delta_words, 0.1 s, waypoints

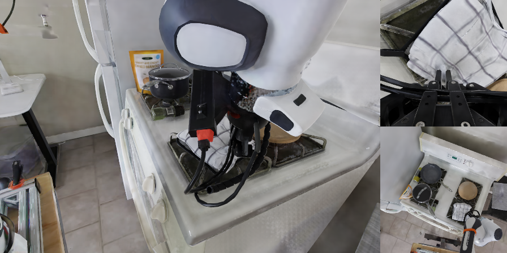R 109 258 338, 2 92 39, 6 -39 92, 9. Camera 343, 2 52 85, 100 -4 0

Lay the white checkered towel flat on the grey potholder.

R left 1 up 1 away 1 close 9
